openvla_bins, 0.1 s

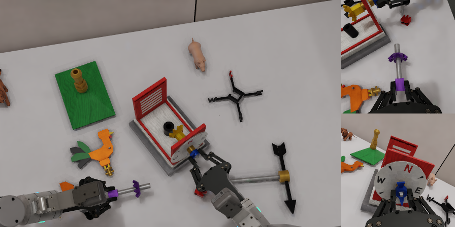R 60 97 1015, -60 -73 34, 73 -67 -14, 20. L -133 182 1017, 71 -1 71, 23 95 -21, 16. Camera 1065, 0 -39 -92

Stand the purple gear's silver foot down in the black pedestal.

128 128 128 128 128 128 13 131 122 126 141 119 148 0
